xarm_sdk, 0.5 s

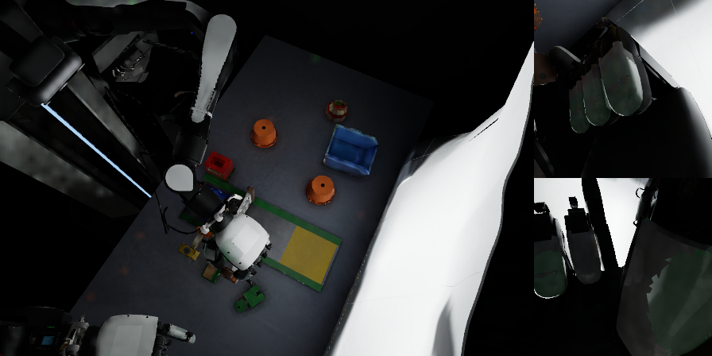R 425 -265 174, 10 42 -90, -91 -34 -25, 95, tips 29 132 73, 30 10 82, 22 75 8, 38 73 -4, 53 71 -16. L 466 -93 138, 3 -73 -69, 100 4 -1, 24, tips 28 -97 78, 26 -47 80, 19 -74 16, 36 -73 4, 52 -73 -8. Camera 571 -108 850, -18 32 -93, 87 49 0
right.set_servo_cartesian([424.5, -264.8, 173.9, -164.2, 20.3, -64.1])
right.set_gripper_position(850)
right.move_thumb(29.1, 131.8, 73.4)
right.move_index(29.9, 10.4, 82.2)
right.move_middle(21.8, 75.0, 8.3)
right.move_ring(38.1, 72.7, -4.3)
right.move_little(53.3, 70.7, -16.2)
left.set_servo_cartesian([466.3, -93.4, 137.9, -179.6, 46.5, 92.6])
left.set_gripper_position(213)
left.move_thumb(27.5, -97.0, 77.9)
left.move_index(26.2, -46.8, 80.5)
left.move_middle(19.0, -73.7, 16.0)
left.move_ring(35.5, -73.3, 4.2)
left.move_little(51.6, -73.1, -7.6)

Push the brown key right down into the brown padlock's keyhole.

left.set_servo_cartesian([468.8, -95.4, 118.8, -179.2, 47.7, 93.4])
left.set_gripper_position(1)
left.move_thumb(27.5, -97.3, 78.0)
